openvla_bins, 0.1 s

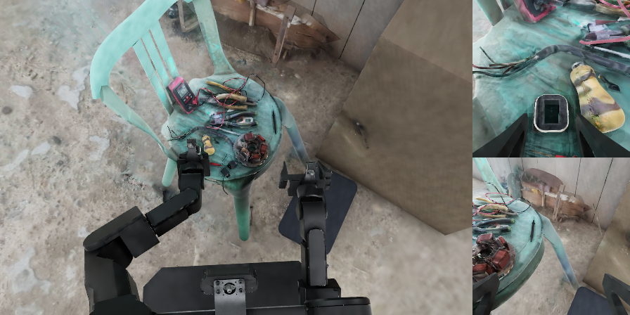R 196 23 1128, -5 -74 67, 100 -3 3, 99. L -135 -13 1252, -2 -52 85, 100 -2 1, 46. Camera 1180, 1 -36 -93

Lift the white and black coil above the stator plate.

128 128 128 128 128 128 253 128 128 128 128 128 128 114
